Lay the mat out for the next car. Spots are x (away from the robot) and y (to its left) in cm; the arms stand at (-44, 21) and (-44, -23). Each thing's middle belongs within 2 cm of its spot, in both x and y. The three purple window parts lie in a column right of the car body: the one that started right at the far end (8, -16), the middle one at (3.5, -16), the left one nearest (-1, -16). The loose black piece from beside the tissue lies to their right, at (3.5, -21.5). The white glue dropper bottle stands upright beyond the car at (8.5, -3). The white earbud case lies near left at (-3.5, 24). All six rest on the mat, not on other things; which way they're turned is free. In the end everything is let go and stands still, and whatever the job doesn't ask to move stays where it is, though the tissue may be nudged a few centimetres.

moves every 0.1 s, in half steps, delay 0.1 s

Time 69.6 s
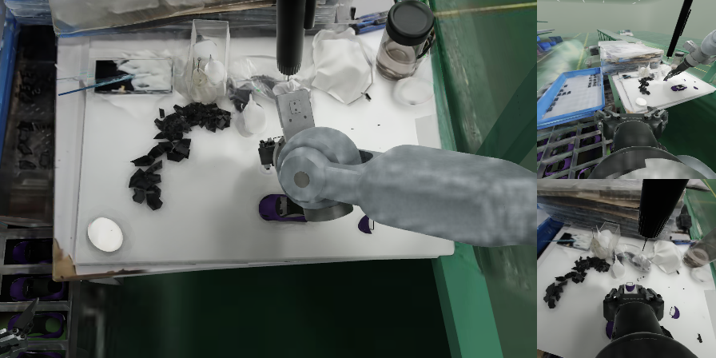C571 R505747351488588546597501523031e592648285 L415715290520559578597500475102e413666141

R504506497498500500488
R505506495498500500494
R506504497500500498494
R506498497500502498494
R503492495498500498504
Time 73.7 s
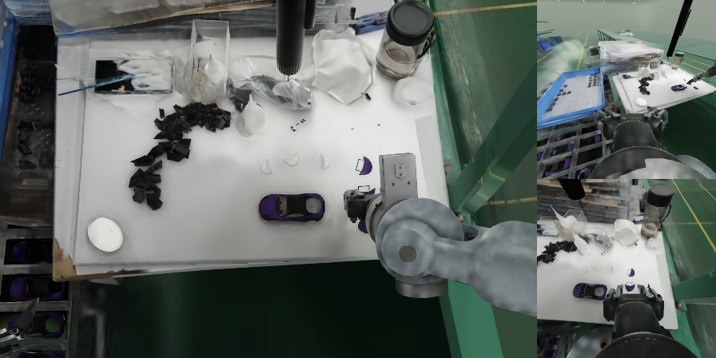C571 R538747330496588547600500508042e620648263 L415715290520559578597500475102e413666141

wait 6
R500488502
R500476502
R485458507502502502500
R470444512
R446456518507502503500
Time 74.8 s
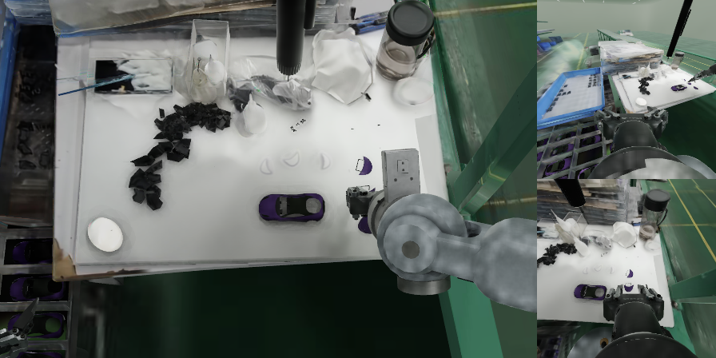C571 R538741330497588547600500507042e619648265 L415715290520559578597500475102e413666141

R433474523511502502500e460528534
R429486522508500500507e452536536
R433490521506502501507
R433488525509504502507
R433490523509504502500
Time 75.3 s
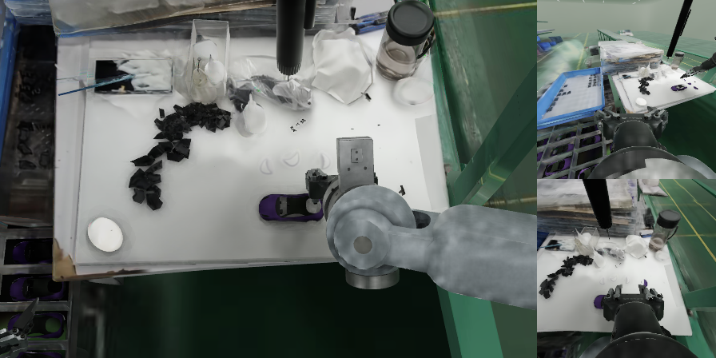C571 R522736336497584554600500504049e608652273 L415715290520559578597500475102e413666141

R433492523506502501500
R433490523506502501500
R435488524508504500505
R441490519506504501505
R457494512
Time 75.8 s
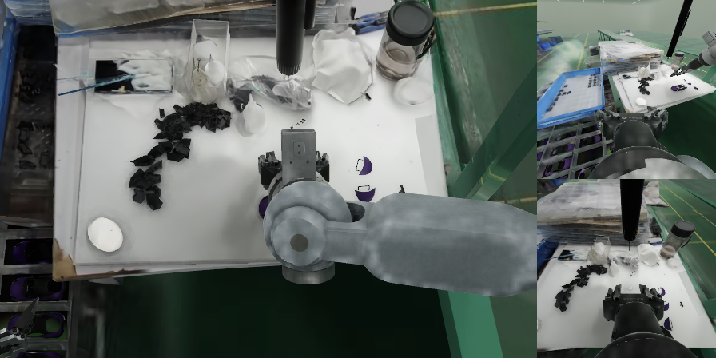C571 R508734341499581559600500502053e596656280 L415715290520559578597500475102e413666141

R468494512504502501500
R470494512
R469496508502500502500e469490518
R475496507502502502500e473486517
R481494510
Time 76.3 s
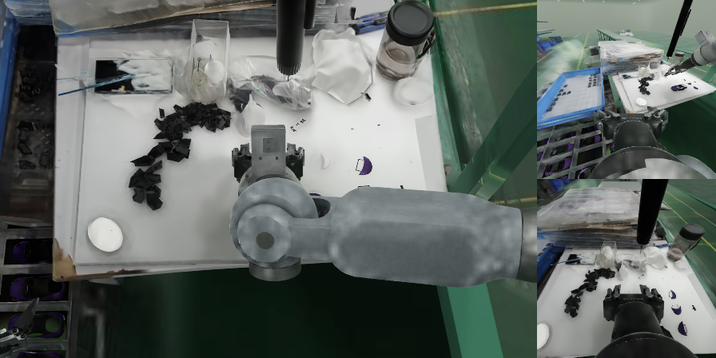C571 R500733344499579561600501500055e588657284 L415715290520559578597500475102e413666141

R487496505
R489496504502500500500
R487496505
R485496505502500500500e481482516
R487496507e479478516
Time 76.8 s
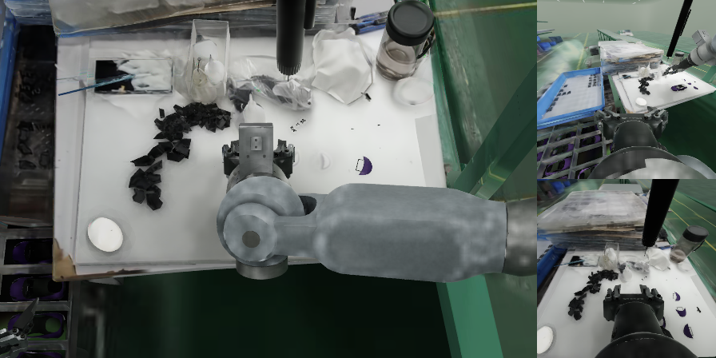C571 R497733345500578562600501500055e585656286 L415715290520559578597500475102e413666141

R487494507504500499500
R492496501
R496498499
hold
hold
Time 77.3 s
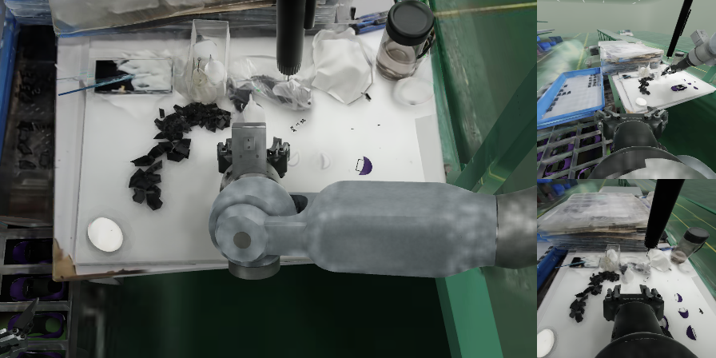C571 R495732346500577563600501500055e582654288 L415715290520559578597500475102e413666141

hold
R497506507
R499512514
R502526530
R501534536
R503528526
R502520522
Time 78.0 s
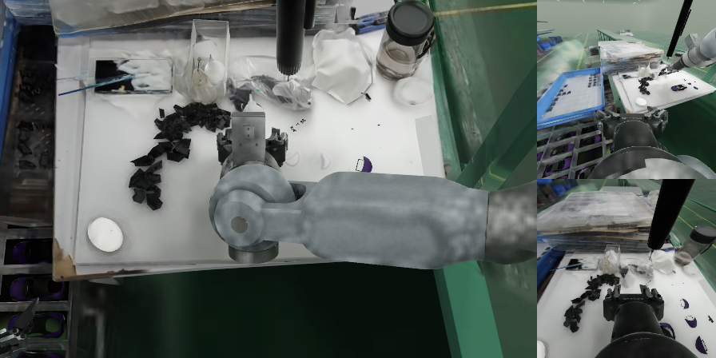C571 R495737352500577564600501499055e580655288 L415715290520559578597500475102e413666141

R500518522
R502518522
R501514518
R501512514
R500510510
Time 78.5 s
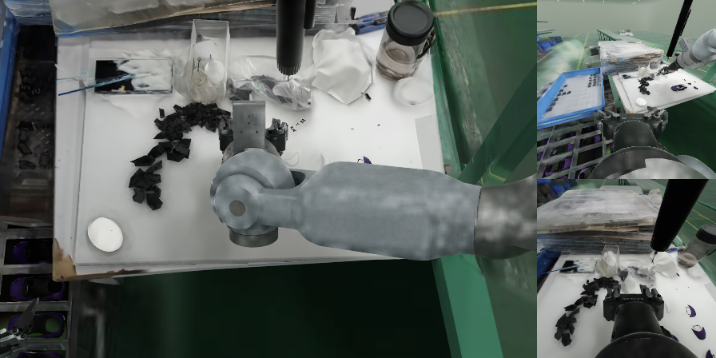C571 R495740357500577564600501500055e579656288 L415715290520559578597500475102e413666141

R501506504498502500494
R498504500498500500494
R498504498498500500488
R500502498500500500488
R498502498500500500488
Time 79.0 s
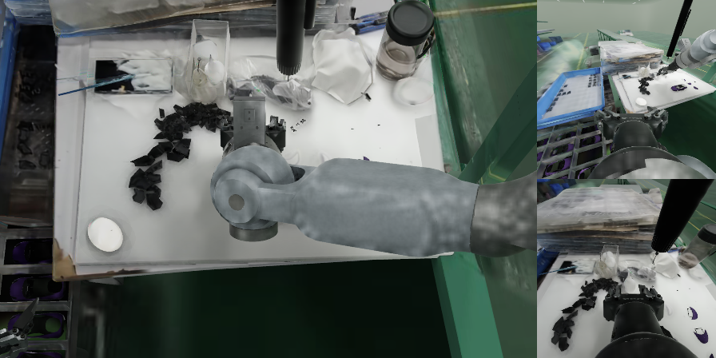C571 R495741358500577563600501499045e578656288 L415715290520559578597500475102e413666141

R498502498500500500488
R498502498500500500488
R500502498500500500488
R500502498498500500488
R500502498498500500494
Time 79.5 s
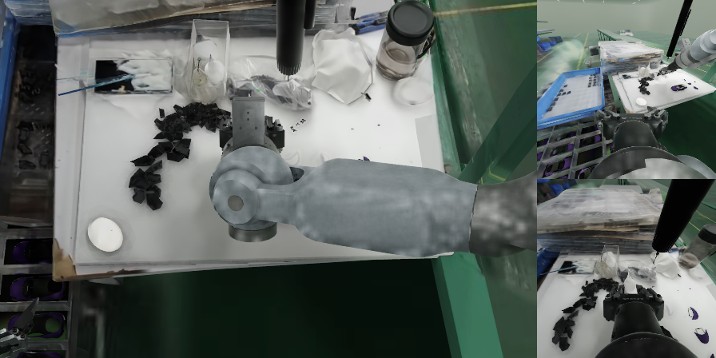C571 R495741358500577563600501499033e578656288 L415715290520559578597500475102e413666141

R500502498500500500494
R501496496500500500494
R501492494500500500504
R499490494
R499488496
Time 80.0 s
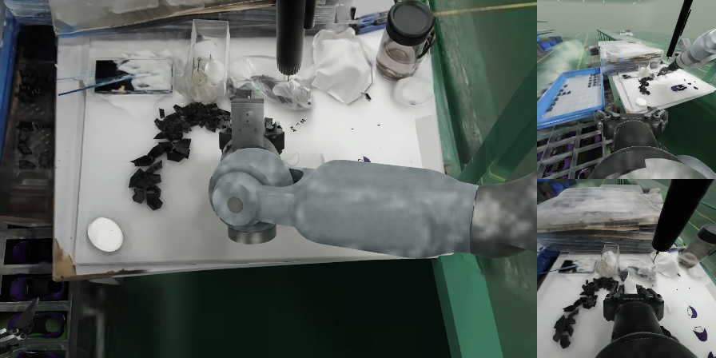C571 R495740357500577563600500499033e578656288 L415715290520559578597500475102e413666141

R500490498
R500494500
hold
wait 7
R504500491
R511500484
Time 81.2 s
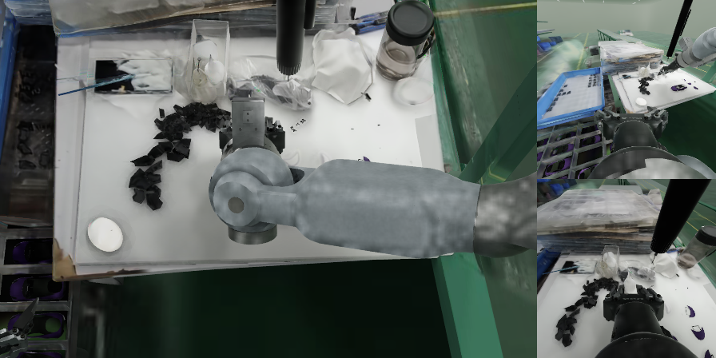C571 R495739357500577563600501499033e580655288 L415715290520559578597500475102e413666141

R522500467
R530500456
R520504466
R517504470
R519504470
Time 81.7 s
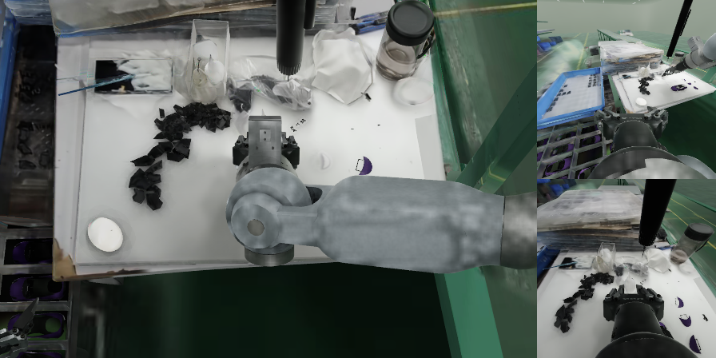C571 R500738350500577564600501499033e585655286 L415715290520559578597500475102e413666141

R520506468
R514506475
R512508479
R511508484
R509510484
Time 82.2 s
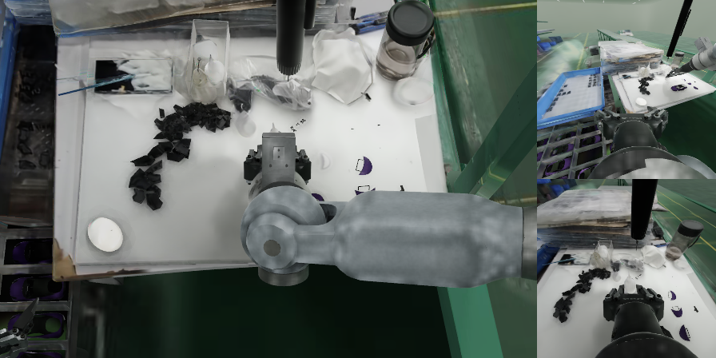C571 R504738345500577563600501499033e589654285 L415715290520559578597500475102e413666141

R508510486e503490504
R508510486e501486506
R504508491
R503510493
R503510495
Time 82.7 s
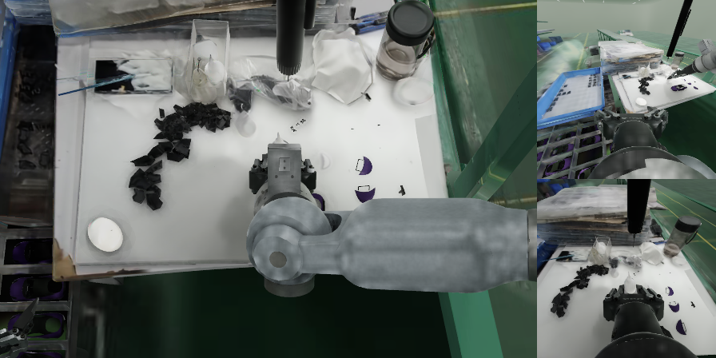C571 R506740342500577563600501499033e590653285 L415715290520559578597500475102e413666141

R504506497498500500525
R501506496498500500525
R502504498500500500518
R500504498500500500505
R499504496
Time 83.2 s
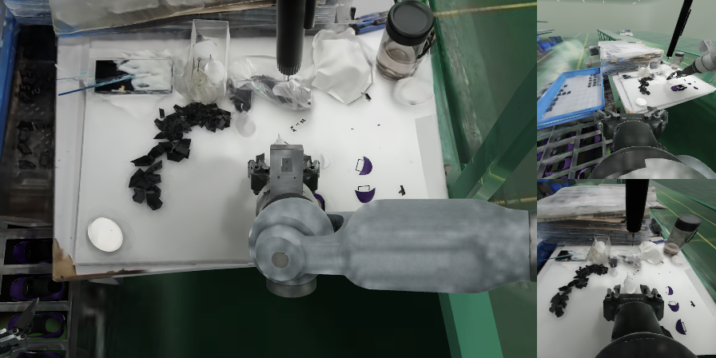C571 R506740342500577563600501499057e591653284 L415715290520559578597500475102e413666141

R499504496
R499504496
R499504496
R499504496
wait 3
R500494490
R501486482
R498474466
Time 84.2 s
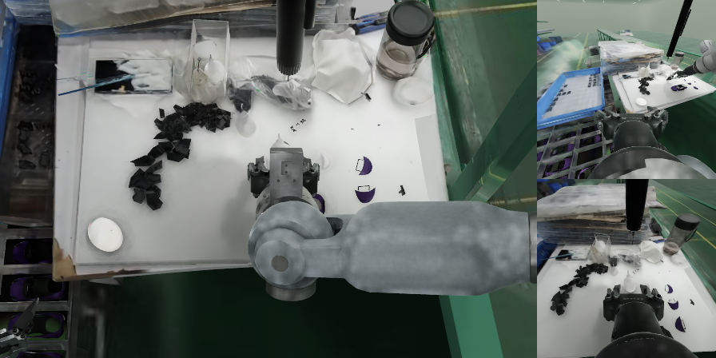C571 R506740340500578563600501499057e591653284 L415715290520559578597500475102e413666141

R499464453
R497456450
R497454452e504468509
R497450454e500462512
R497450454
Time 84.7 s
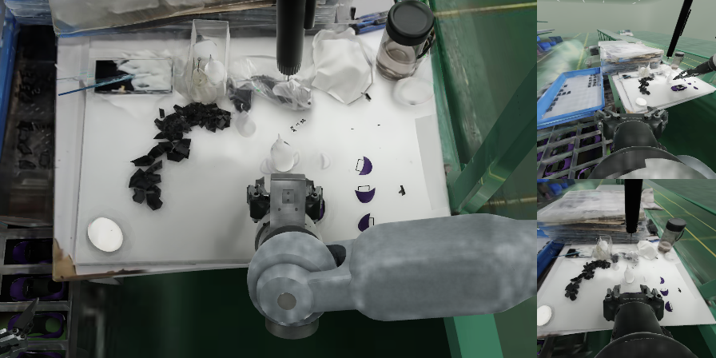C571 R507730328501578563600501498057e592649285 L415715290520559578597500475102e413666141

R495452452
R495452452
R495460464e487448519
R495472474e482440522
R499482492
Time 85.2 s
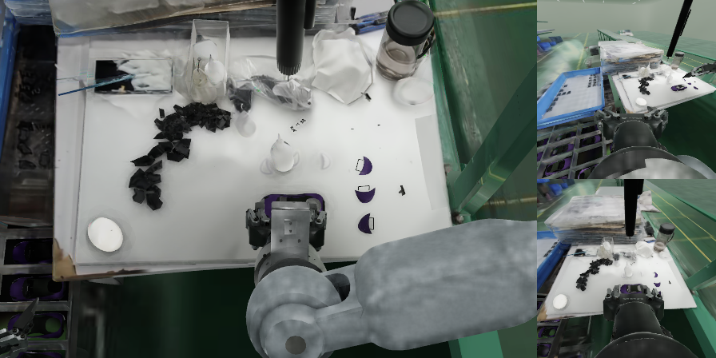C571 R506720317500578563600501498057e592642287 L415715290520559578597500475102e413666141

R500494498
hold
hold
hold
hold
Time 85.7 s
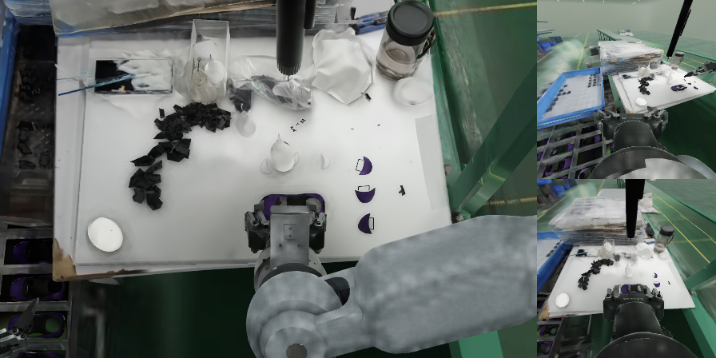C571 R506720317500578563600501499057e591639288 L415715290520559578597500475102e413666141

hold
hold
hold
hold
hold
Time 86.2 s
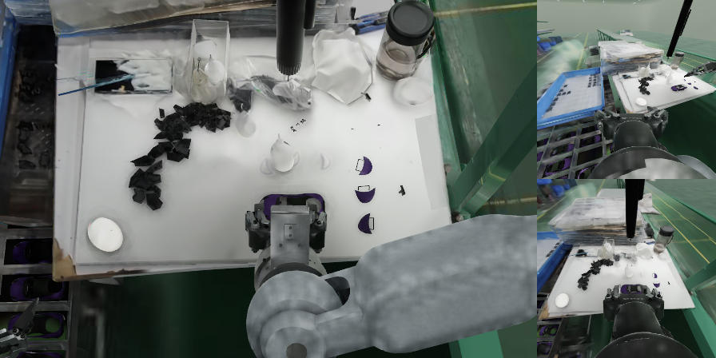C571 R506720317500578563600501499057e591638289 L415715290520559578597500475102e413666141

hold
hold
hold
hold
hold
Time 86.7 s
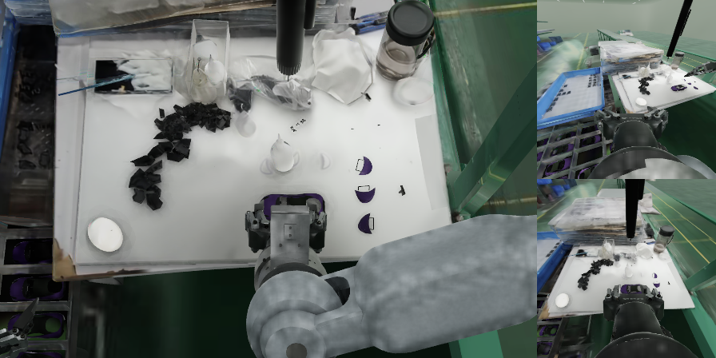C571 R506720317500578563600501499057e591638289 L415715290520559578597500475102e413666141

done
